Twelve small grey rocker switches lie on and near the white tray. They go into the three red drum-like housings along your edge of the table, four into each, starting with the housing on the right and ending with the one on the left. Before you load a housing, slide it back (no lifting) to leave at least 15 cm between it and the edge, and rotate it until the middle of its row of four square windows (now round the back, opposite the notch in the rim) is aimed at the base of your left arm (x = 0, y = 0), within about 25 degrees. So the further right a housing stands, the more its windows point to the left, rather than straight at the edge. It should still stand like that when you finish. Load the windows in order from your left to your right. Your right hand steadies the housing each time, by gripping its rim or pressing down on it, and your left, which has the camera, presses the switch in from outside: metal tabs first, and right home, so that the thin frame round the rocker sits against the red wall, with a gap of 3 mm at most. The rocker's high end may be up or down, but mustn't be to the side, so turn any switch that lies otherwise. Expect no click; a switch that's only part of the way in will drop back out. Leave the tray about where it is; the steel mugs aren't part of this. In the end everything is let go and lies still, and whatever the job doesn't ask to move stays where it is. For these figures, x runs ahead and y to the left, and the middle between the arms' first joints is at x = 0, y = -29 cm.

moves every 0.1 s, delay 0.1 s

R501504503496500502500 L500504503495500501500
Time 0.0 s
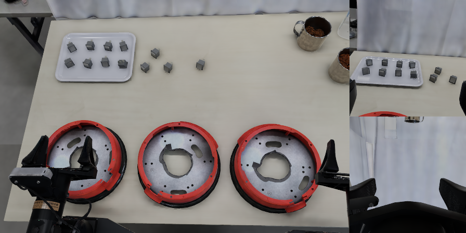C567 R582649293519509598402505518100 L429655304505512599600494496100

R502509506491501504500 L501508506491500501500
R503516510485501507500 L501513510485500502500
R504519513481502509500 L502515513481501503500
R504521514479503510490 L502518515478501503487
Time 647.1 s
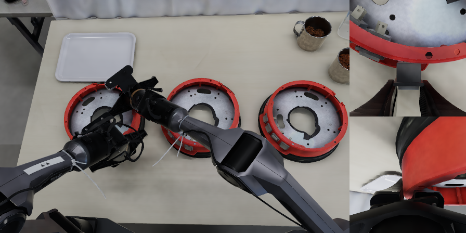C567 R450699353456572554423500436011 L450698305488598515581501558024

R499511498 L498500507
R499510498 L498501506505504502500
R499510498 L497503505509507505500
R499510498 L497503505510507506500
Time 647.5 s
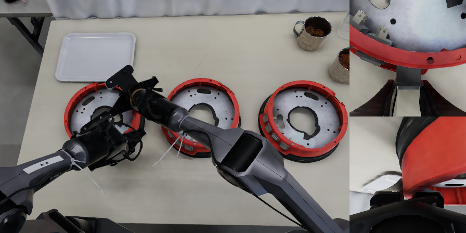C567 R450699353456572554423500437011 L449699306486597518583501556024

R499510498 L497503503509506505500
R499510498 L498502502507504503500
R499510498 L498501502505502502500
R500510498 L499500501503501501500
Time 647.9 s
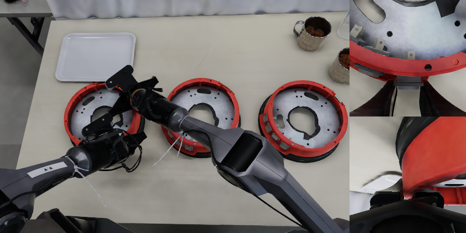C567 R450699353456572554423500437011 L448700308483595527586501552024

R499510498
R499510498
R499510498
R500510498
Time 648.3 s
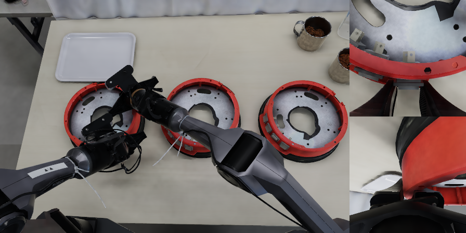C567 R450699353456572554423500437011 L447700308482594528586501552024

R499510498
R499510498
R499510498
R499510498
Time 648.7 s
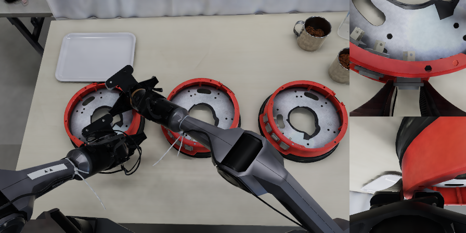C567 R450699353456572554423500436011 L448700308483594528586500551024

R499510498
R500510498
R500510498
R499510498
R499510498 L499500502
R499510498 L499500504
R500510498 L499500503
R500510498 L499500503
R499510498 L499500502500500500514
R499510498 L499500502500500500505
R500510498 L499500502
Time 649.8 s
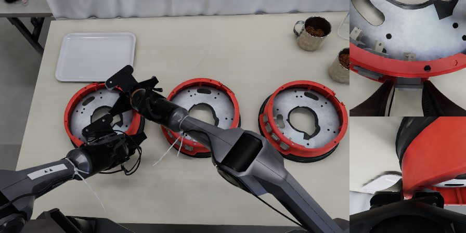C567 R449699353456572554423500436011 L448700308483594529586500551032

R500510498 L499500502
R499510498 L499500502
R499510498
R500510498
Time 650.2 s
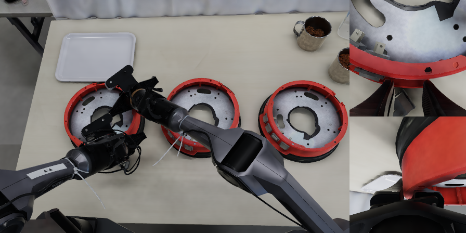C567 R449699353456572554423500436011 L447700308483594529586500551029

R500510498
R499510498
R499510498
R499510498
R500510498
R500510498
R499510498
R499510498
R500510498
R500510498
R500510498
R500510498
R499510498
R500510498 L503500497
R500510498 L505500494
R500511498 L506498490500500501515
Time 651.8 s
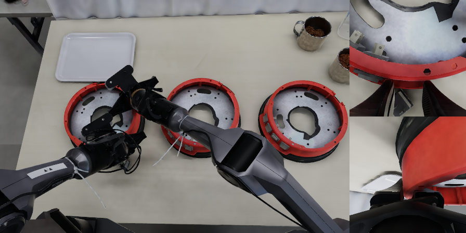C567 R449699353456572554423500436011 L448699308483594529586500551029

R500510498 L506496488500500500515
R500510498 L504495487500499501508
R500510498 L501495489
R499510498 L501496489
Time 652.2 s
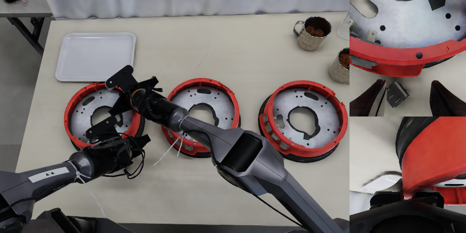C567 R449699353456572554423500436011 L450699306483594530587500549044

R499510498 L501496489
R500510498 L501496488
R500510498 L501497487
R500510498 L500498489
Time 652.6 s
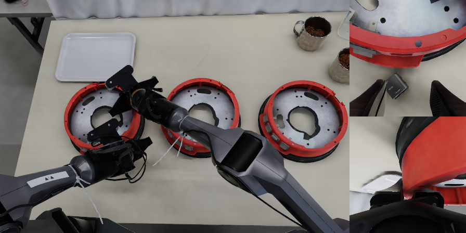C567 R449699353456572554423500436011 L452698304483594530587500549044

R500511498 L498499492
R499510498 L497499494
R500510498 L496499494
R500510498 L496499494
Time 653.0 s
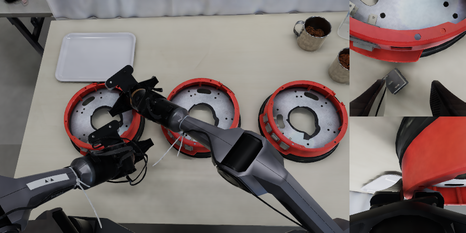C567 R449699353456572554423500436011 L452698303483594530587500550044

R500510498 L497499494
R500510498 L497500496
R499510498 L498500498
R500510498
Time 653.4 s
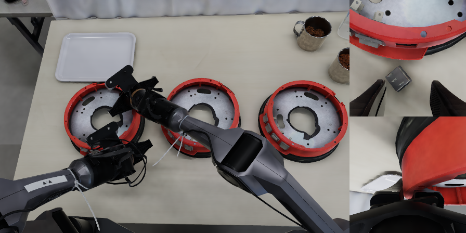C567 R449699353456572554423500436011 L452698302482594529586500551044

R500510498
R500511498
R499510498
R500510498
R500510498
R500510498 L500500497498504501500
R500510498 L501501495496508502500
R500510498 L501502492494515503500
R500510498 L501502490493520504500
R500510498 L500503489492523505500
